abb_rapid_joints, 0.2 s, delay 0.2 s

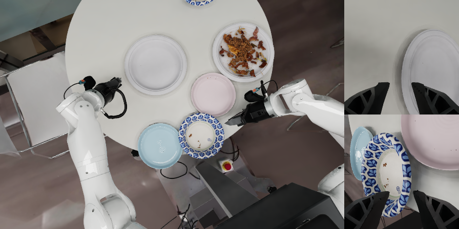R joints -122 -31 93 -123 107 56 -13, 248 -136 84, 12 71 -70, 6 -71 -71, 28. L joints 41 -59 -47 -57 -100 59 21, 597 163 87, 35 -46 -81, 2 -86 50, 26. Camera 305 84 971, 8 -5 -100, -50 -86 0
T_ROB_R: MoveAbsJ [-122.4,-31.3,93.2,-122.7,107.3,56.4,-12.6], vmax, fine, tool0;
T_ROB_R: g_MoveTo 28.0;
T_ROB_L: MoveAbsJ [41.1,-58.6,-47.1,-57.1,-99.9,59.3,20.6], vmax, fine, tool0;
T_ROB_L: g_MoveTo 26.4;

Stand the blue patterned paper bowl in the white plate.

T_ROB_R: MoveAbsJ [-119.0,-30.8,87.0,-120.9,104.5,53.1,-10.6], vmax, fine, tool0;
T_ROB_R: g_MoveTo 27.4;
T_ROB_L: MoveAbsJ [41.0,-58.6,-47.0,-57.1,-100.0,59.4,20.7], vmax, fine, tool0;
T_ROB_L: g_MoveTo 25.8;
